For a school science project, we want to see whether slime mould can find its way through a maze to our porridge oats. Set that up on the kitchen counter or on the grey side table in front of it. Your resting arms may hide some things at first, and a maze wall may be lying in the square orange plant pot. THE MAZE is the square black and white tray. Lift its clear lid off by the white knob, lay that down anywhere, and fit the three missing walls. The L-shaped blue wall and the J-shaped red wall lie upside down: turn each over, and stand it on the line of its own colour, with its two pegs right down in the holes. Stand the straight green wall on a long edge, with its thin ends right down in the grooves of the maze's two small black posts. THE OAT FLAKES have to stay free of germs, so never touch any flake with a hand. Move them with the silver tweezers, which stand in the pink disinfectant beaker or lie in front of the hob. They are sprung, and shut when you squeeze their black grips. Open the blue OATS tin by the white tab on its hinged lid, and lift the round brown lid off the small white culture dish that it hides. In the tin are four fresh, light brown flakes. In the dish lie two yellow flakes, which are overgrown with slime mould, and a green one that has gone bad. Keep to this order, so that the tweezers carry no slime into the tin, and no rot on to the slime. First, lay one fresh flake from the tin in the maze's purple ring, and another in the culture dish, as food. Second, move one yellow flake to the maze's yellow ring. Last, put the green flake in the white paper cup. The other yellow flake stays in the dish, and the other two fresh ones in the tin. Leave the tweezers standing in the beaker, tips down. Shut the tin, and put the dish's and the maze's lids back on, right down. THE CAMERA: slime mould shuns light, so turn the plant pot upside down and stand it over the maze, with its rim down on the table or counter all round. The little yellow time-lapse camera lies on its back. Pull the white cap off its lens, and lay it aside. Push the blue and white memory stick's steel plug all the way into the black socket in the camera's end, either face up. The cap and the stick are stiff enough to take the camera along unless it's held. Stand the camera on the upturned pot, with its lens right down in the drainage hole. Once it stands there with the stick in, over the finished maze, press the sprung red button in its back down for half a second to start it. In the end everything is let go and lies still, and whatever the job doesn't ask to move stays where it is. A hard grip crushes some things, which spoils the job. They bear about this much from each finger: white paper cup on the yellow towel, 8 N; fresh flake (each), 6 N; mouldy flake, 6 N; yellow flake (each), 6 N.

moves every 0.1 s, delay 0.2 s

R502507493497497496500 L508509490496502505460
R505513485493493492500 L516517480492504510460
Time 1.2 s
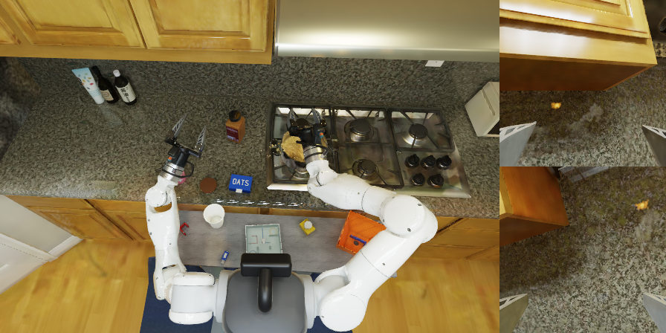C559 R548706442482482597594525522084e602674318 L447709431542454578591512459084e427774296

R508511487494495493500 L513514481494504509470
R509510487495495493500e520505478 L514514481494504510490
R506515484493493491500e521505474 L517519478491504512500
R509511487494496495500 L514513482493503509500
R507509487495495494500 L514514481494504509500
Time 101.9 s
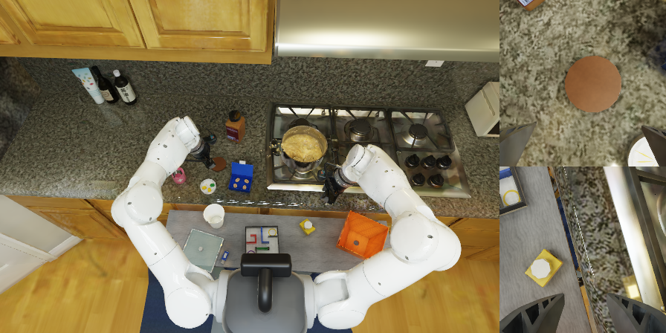C559 R570759377475597508530500595030e596656299 L451765423514595527547517414083e425674327

L489482490501517509500
L487483490501517509500
L489484489500517508500
L488486489500517508500
L488487489501517509500
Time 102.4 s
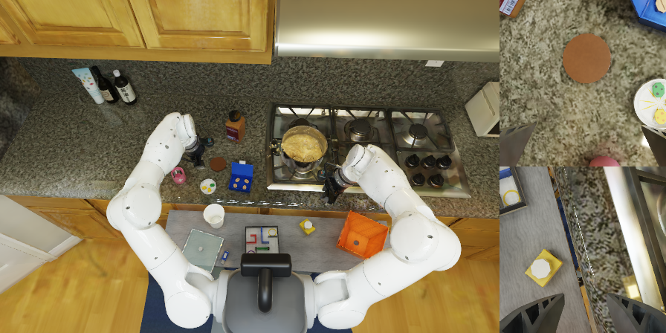C559 R570759377475597508530500595030e596656299 L445757418507597525515524404083e425668322

L488487488501517509500
L488488488501517508500e490496487
L487489488501516508500e489497487
L490490489501517508500
L490490489500517508500
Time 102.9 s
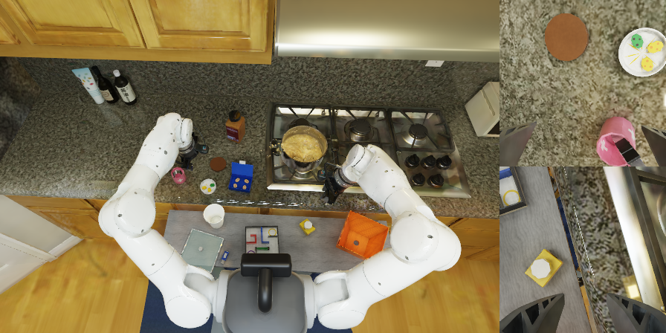C559 R570759377475597508530500595030e596656299 L438752413500597525484525405083e424664317

L488492488500517508500
L488493489501517509500
L489495489501517508500
L490497489501517508500
L489498490501517508500
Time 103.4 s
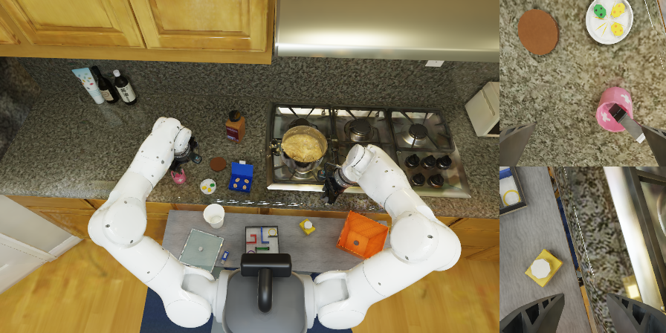C559 R570759377475597508530500595030e596656299 L433748407493596527451521415083e420662310

L490500490500517508500e486504486
L490502490501516508500e485506486
L493503490501517508500
L494503491500516507500
L493504492500513506500
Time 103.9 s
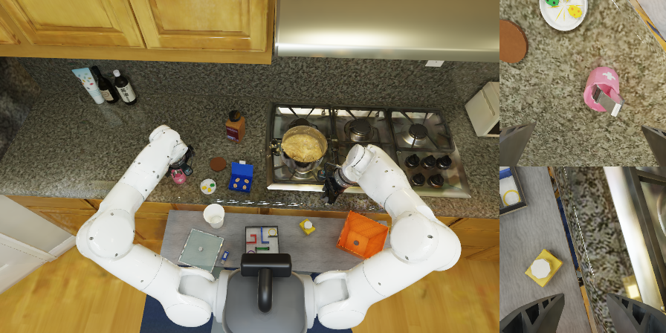C559 R570759377475597508530500595030e596656299 L427748403487594532425512435083e414663303

L494503494501510505500
L498502496500506502500
L499502497500506502500
L496502497501508504500
L496502495501509504500
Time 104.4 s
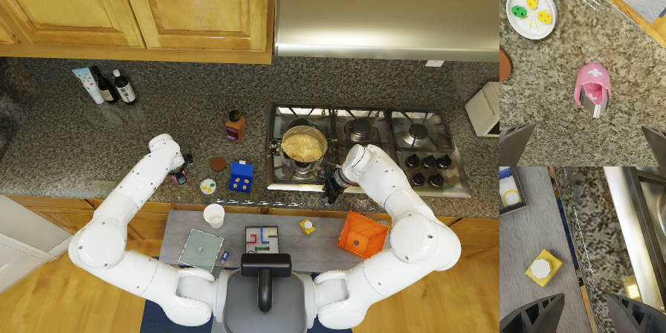C559 R570759377475597508530500595030e596656299 L424750400485593535413505450083e410665298

L496502495500508504500
L498501497500504502500
Le495506499
Le496505500
hold
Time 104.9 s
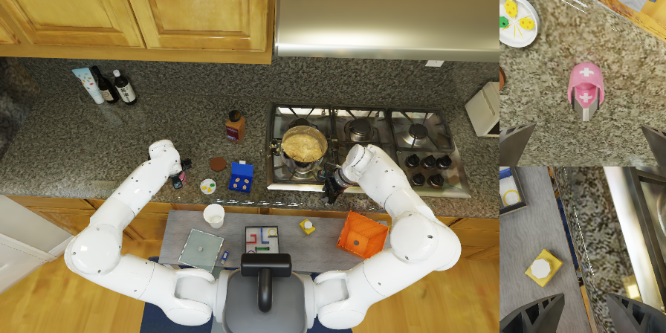C559 R570759377475597508530500595030e596656299 L422751398483591537408500460083e408667295

hold
hold
L500504503501500500469
L500509506501499500469
L498520508500499500481
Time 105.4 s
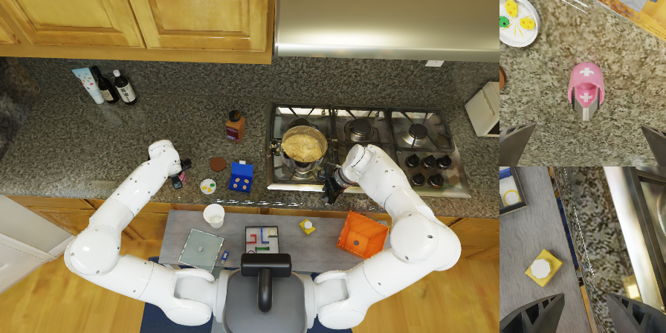C559 R570759377475597508530500595030e596656299 L422751398484591538408500460077e407668296

L495527511
L496519507
L497517506
L496517509
L496519507
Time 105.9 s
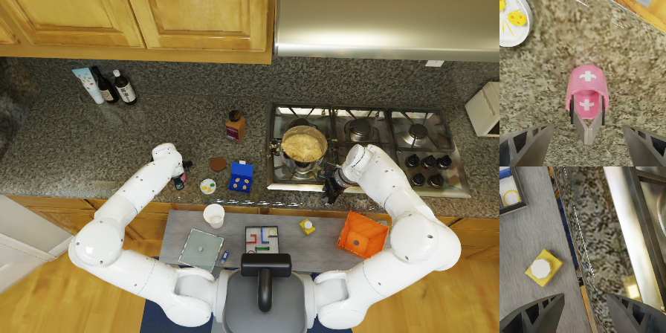C559 R570759377475597508530500595030e596656299 L421760402483591538408500460053e407670300

L497510504
L498508504e497507504
L498508505e497507505
L498510504
L498507504
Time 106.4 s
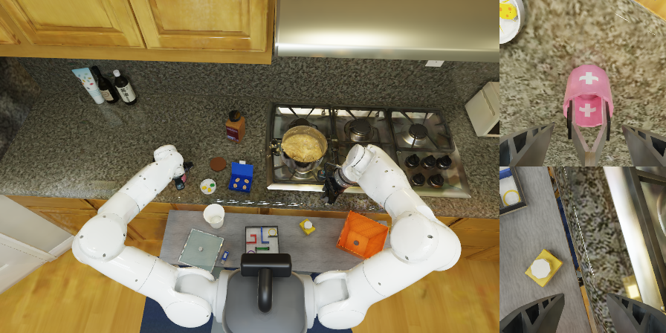C559 R570759377475597508530500595030e596656299 L419766405483591538408500460053e406672304

L498507504
L498506504
L498506503
L499505503
L499502502
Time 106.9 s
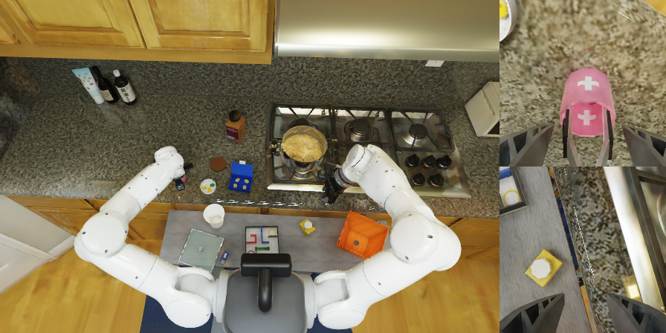C559 R570759377475597508530500595030e596656299 L419771406483591538408500460053e406674306

L500500502
L500499502
hold
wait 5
L500500500500500500475
L500500500500500500475
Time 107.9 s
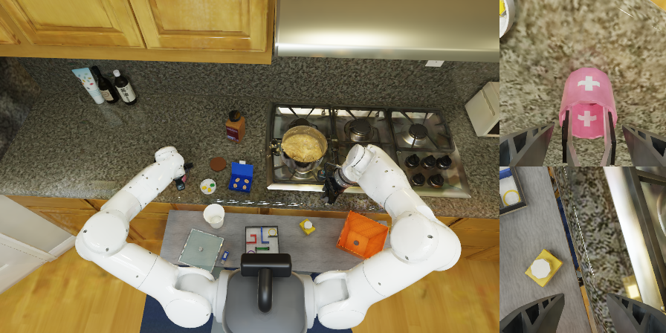C559 R570759377475597508530500595031e596656299 L418771407483591538409500460053e406674307

L500500500500500500486
hold
hold
hold
L503484493
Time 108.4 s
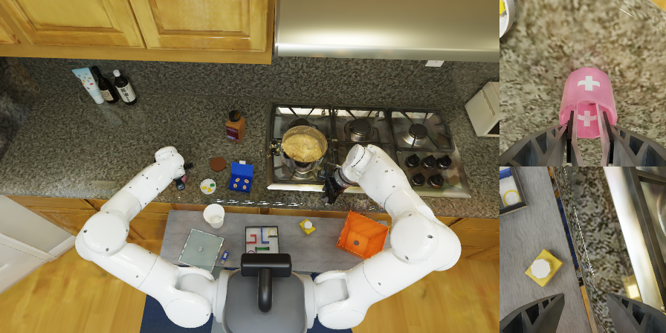C559 R570759377475597508530500595031e596656299 L418771407483591538409500460030e406674305

L505469487
L507460486
L507461485
L519478491498501499500e503494496
L531495497495502498500e511494513
L538504500493502497500
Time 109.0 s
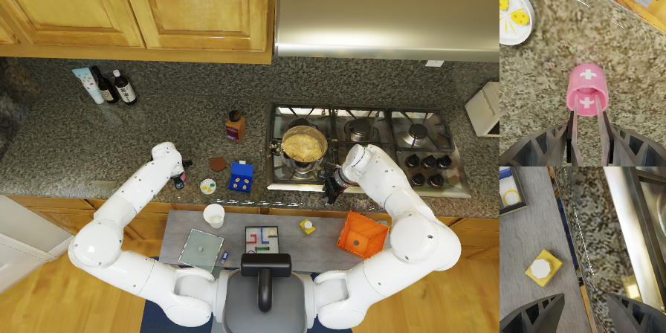C559 R570759377475597508530500595031e596656299 L422757401483591537409500459030e407670300

L524502501496501499500
L523502501496502499500
L530504500494501498500
L536504501493502498500
L523502501495502499500
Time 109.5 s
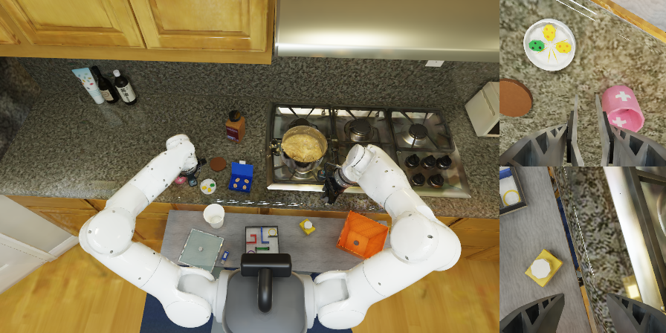C559 R570759377475597508530500595031e596656299 L437758400488595529408500462030e413667308

L523502501495501499500
L529503501494501498500e515503520
L536504501493502497500e517505523
L524503501495501498500
L525503501496502499500
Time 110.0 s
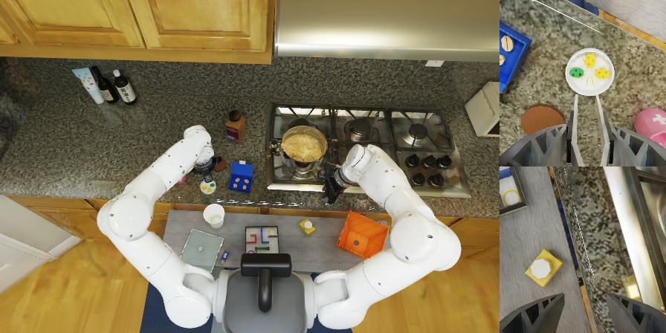C559 R570759377475597508530500595031e596656299 L455760400493598517407500464030e424666318

L530503500494502498500
L535504500493502497500
L523502502496501498500
L519502502497501499500
L518502501496501499500
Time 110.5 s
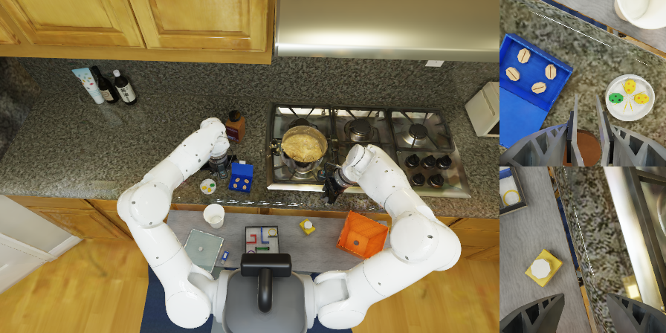C559 R570759377475597508530500595031e596656299 L468761400497600509406500466030e432667325

L518502500496501499500
L513501501
L510501500498501499500
L508501500
L507501500e512498502
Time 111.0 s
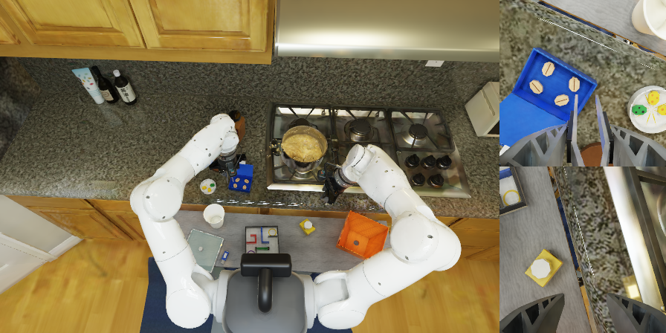C559 R570759377475597508530500595031e596656299 L476762400499600504405500467030e439668330

L508501500498500500500e513497502
L505500500
L504500501499500500500
L503501500
hold
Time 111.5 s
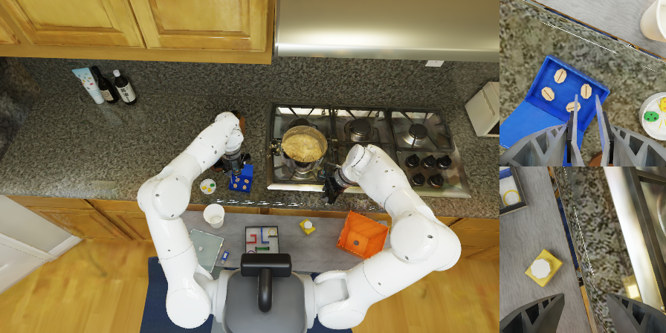C559 R570759377475597508530500595031e596656299 L480762400500600501405500468030e443668331

hold
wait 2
L498504501499502500500
L497509503499504500500
L497512502
L499512501
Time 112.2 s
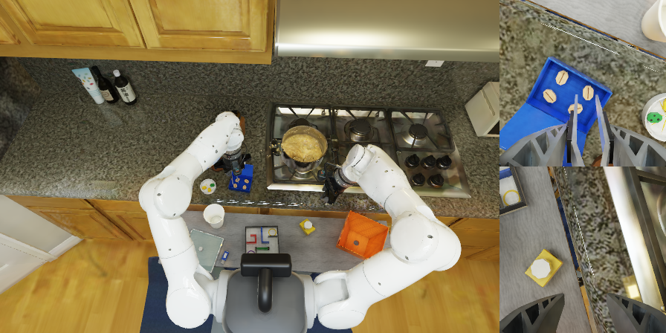C559 R570759377475597508530500595031e596656299 L481764401500600500405500470030e444669332

L499511500
L499510499
L499509499
L498506499
L498506500
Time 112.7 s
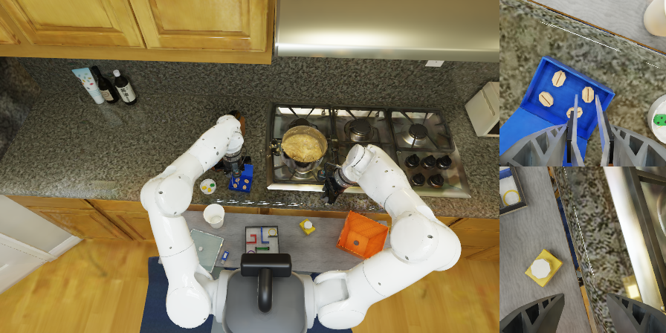C559 R570759377475597508530500595031e596656299 L481769401500600500404500472030e444671334

L499507500
L499506500
L499503499
L498501500
hold
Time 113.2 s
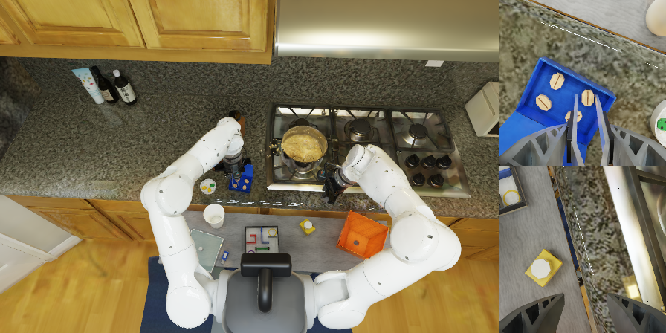C559 R570759377475597508530500595031e596656299 L481771401500600500404500472030e444672334

hold
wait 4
L500500500500500500492
L500500500500500500492
L500500500500500500494
L500500500500500500495
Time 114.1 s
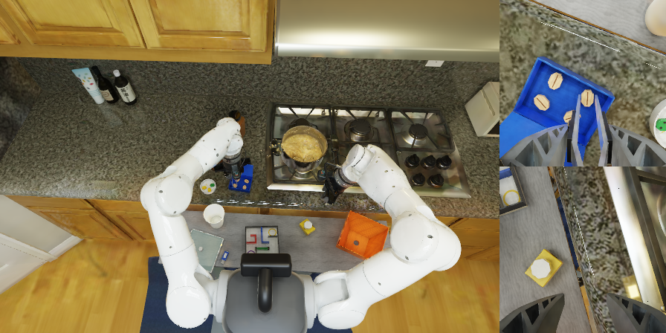C559 R570759377475597508530500595031e596656299 L480771401500600500404500471028e443672334

L500500500500500500495
L500500500500500500495
L500491500500500500505
L500482500
L501476502
L502476502
L505484487501495500500
